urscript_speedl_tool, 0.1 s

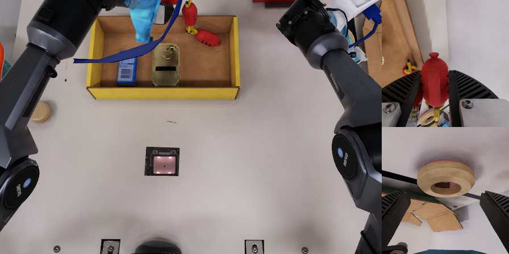R 319 643 387, 60 73 35, -51 0 86, 95. L -48 534 403, 30 80 52, 6 -56 83, 28. Camera 834, -1 96 27, 100 1 0

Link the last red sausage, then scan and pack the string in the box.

speedl(in_tool([-0.001, 0.002, 0.003, -0.01, 0.01, 0.01]), a=5) # right
rq_move(0) # right
speedl(in_tool([0.098, -0.055, 0.019, 0.19, 0.14, -0.10]), a=5) # left
rq_move(255) # left
